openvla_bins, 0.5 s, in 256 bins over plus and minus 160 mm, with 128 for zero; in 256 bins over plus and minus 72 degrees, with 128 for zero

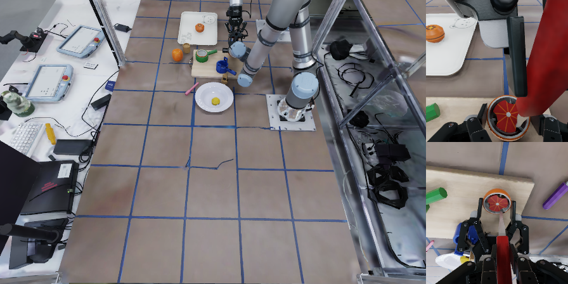R 139 -634 1326, 5 91 41, 99 -9 8, 18. L 128 -595 1415, -2 -36 93, 100 2 3, 58. Camera 1000, 3 -48 -88

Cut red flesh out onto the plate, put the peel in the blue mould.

128 129 131 128 128 128 0 128 128 128 128 128 128 56
